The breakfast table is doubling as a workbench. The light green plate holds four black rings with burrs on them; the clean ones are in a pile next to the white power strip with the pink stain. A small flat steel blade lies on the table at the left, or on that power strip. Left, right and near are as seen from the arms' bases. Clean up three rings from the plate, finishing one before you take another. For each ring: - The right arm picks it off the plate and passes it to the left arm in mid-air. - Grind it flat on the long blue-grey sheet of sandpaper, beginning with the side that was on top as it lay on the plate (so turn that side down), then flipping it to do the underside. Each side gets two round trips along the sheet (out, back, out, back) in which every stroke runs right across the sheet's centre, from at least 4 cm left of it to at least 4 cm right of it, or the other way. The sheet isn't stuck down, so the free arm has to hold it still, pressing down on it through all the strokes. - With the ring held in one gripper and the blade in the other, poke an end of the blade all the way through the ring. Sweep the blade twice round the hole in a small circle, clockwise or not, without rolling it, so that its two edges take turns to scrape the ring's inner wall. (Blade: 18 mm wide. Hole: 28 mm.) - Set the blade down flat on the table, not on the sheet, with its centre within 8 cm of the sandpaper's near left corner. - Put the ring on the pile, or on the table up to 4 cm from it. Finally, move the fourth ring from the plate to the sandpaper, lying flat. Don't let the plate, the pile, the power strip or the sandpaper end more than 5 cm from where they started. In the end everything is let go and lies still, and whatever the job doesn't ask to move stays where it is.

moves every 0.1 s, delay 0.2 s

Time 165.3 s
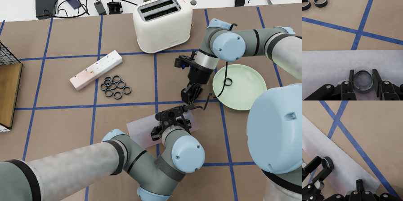C565 R515702332465571439556568547000 L498701321480579558595501531031

L521501506
L517500504
L513500503
L507500501
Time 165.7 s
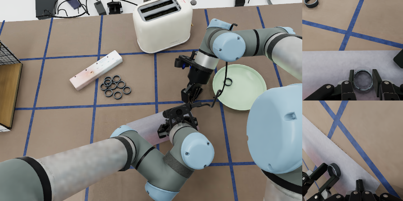C565 R515702332465571439556568547000 L503701323480579558595501531031

L503500500
L497500498
L492500497
L486500495
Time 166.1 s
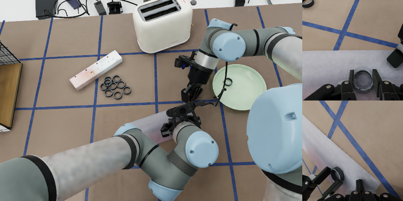C565 R515702332465571439556568547000 L505701323480579558595501531031

L481500493
L478500493
L477500492
L476500492
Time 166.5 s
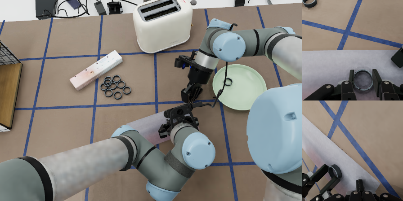C565 R515702332465571439556568547000 L503701322481579558595501530031

L475500492
L476500492
L476500492
L476500491
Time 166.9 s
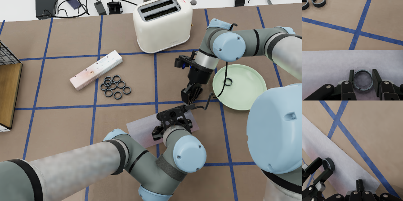C565 R515702332465571439556568547000 L498701321481579558595501530031

L475500491
L475500491
L475500491
L475500492
